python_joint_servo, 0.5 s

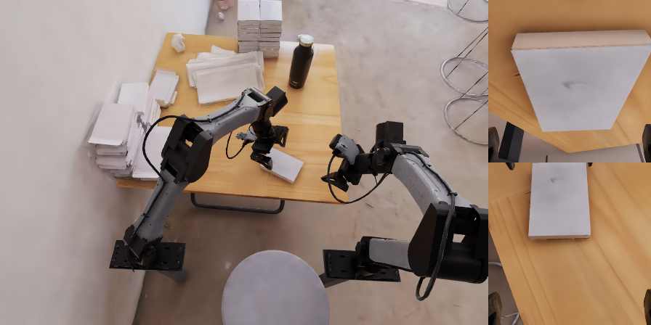R joints -4 75 45 -41 -38 -60, 268 -227 115, 30 60 -75, 89 -46 -1, 98. L joints -41 137 120 -66 24 -105, 327 -60 66, -20 -38 -90, 89 -46 0, 97. Camera -143 26 867, 48 2 -88, 4 -100 0
right.servo_j([-0.074, 1.311, 0.777, -0.708, -0.665, -1.043])
right.gripper.move(0.098)
left.servo_j([-0.708, 2.396, 2.090, -1.159, 0.426, -1.827])
left.gripper.move(0.097)

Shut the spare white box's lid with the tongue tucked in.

right.servo_j([-0.074, 1.311, 0.779, -0.707, -0.664, -1.043])
left.servo_j([-0.698, 2.331, 2.058, -1.164, 0.436, -1.809])
left.gripper.move(0.098)
